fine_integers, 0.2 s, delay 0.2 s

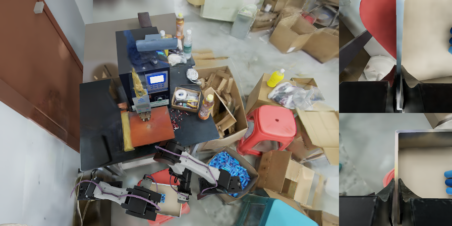R -52 -114 -211, -84 19 -51, 21 98 1, 5. L -26 125 -224, 33 -12 -94, -41 -91 -2, 5. Camera -116 -46 951, 50 -1 -87, -4 -100 -1
-5153,-11431,-21071,-2175,-20971,-1411,509,-2581,12543,-22420,29763,-6367,5395,493

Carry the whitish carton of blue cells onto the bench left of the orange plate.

-4995,-11065,-19487,-2505,-20960,-1479,0,-2254,12739,-21259,29674,-6397,5281,0
